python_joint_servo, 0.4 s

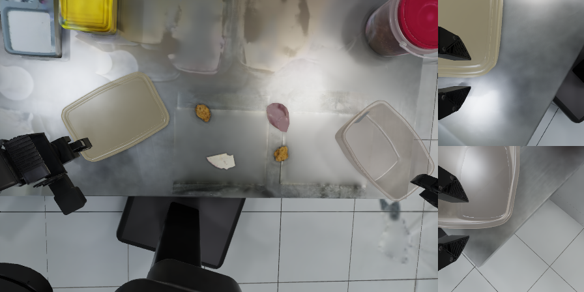R joints 8 -72 -3 -78 -123 68 -35, 309 -513 122, 9 15 -98, -48 -86 -17, 47. L joints 50 31 23 -119 -69 -43 -65, 94 365 17, -1 0 -100, -73 69 0, 37. Camera 281 103 865, -6 -11 -99, 34 -94 8
right.servo_j([0.144, -1.263, -0.054, -1.369, -2.152, 1.182, -0.614])
right.gripper.move(0.047)
left.servo_j([0.868, 0.534, 0.410, -2.083, -1.204, -0.754, -1.133])
left.gripper.move(0.037)

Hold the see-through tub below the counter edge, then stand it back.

right.servo_j([0.035, -1.194, 0.046, -1.303, -2.005, 1.186, -0.529])
right.gripper.move(0.041)
left.servo_j([0.875, 0.533, 0.417, -2.089, -1.199, -0.754, -1.137])
left.gripper.move(0.031)
